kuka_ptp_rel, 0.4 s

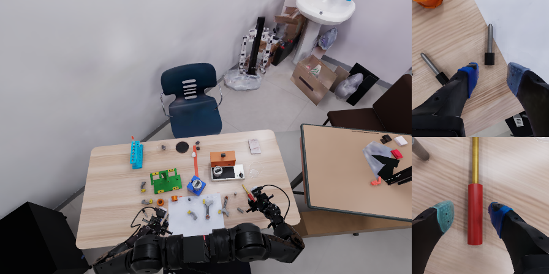R joints -12 55 -24 72 39 17 -6, 237 -296 40, 56 22 -80, 39 -92 3, 36. L joints 13 -59 45 98 -43 9 22, 168 192 34, 37 -22 -90, -50 -87 1, 29. Camera -42 -37 1251, 50 -3 -87, -11 -99 -2

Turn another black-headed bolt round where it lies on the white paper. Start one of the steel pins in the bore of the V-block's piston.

R: PTP_REL {A1 13.36, A2 -2.71, A3 -3.98, A4 8.43, A5 3.17, A6 -3.67, A7 -33.02}
R: GRIP(36.2)
L: PTP_REL {A1 -2.54, A2 4.37, A3 1.20, A4 -5.84, A5 1.73, A6 -1.99, A7 -0.61}
L: GRIP(29.5)
